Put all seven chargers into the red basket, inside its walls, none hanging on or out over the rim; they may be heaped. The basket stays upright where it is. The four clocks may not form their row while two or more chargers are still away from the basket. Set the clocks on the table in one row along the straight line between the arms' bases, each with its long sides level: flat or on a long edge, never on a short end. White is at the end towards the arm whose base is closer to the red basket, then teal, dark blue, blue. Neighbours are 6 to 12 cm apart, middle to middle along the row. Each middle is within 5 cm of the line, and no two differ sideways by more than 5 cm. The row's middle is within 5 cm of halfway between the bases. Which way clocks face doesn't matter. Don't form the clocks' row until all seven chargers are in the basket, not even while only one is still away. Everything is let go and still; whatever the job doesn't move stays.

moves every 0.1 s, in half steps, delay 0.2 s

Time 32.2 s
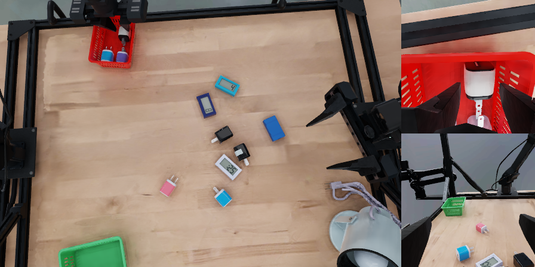C578 R554625272405498468468509594080 L449671361514599494599486491034

L500478502
L500478500500500500519
L500474500500500500519
L500468502500498500512
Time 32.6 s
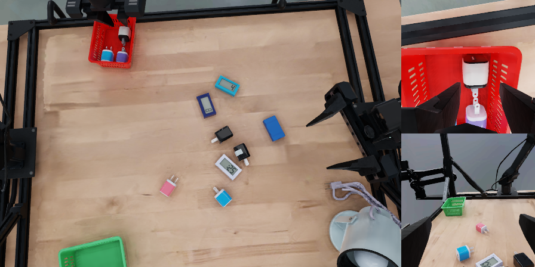C578 R554625272405498468468509594080 L449666361514599495599486491037

L500474500
L500486500
hold
hold
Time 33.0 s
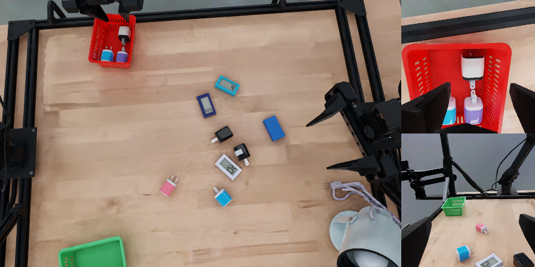C578 R554625272405498468468509594080 L449661361514599494599486492052

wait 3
L506500494500502500500
L526502480500506500500
L552504454500510502500
L572506427498512504500
